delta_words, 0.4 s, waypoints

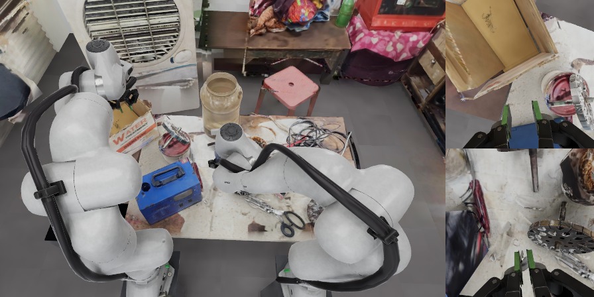R 24 981 555, -5 98 19, 97 0 22, 12. L -382 835 747, -7 98 16, 92 0 39, 34. Camera 1170, 2 83 55, 100 -2 0

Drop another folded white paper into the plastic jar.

R right 6 up 106 away 114 tipnear 4 tipright 1 close 12 L tipaway 0 open 1
